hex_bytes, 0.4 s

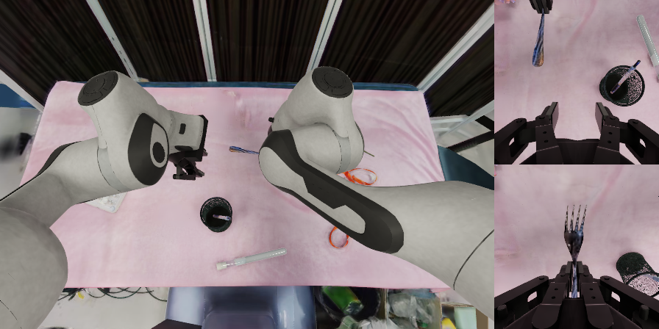R 53 676 291, -25 97 4, -14 0 -99, 6. L -122 642 250, 29 96 1, -10 4 -99, 46. Camera 867, 0 93 36, 100 1 0

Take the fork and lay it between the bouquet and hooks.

7FF8008038087F77F7FF5A0365A9348017F2805765
